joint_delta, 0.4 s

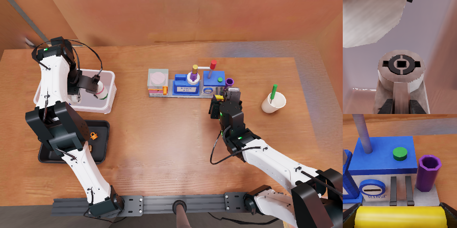R joints 24 83 32 22 24 14, 382 -165 128, 89 -7 -45, -8 -100 -2, 63. L joints 17 136 125 -74 -19 108, 448 441 104, 0 33 -94, -100 1 1, 14. Camera 68 36 801, 35 0 -94, -3 -100 -1

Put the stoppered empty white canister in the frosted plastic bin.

R496507497495487489459 L513524529503530511486
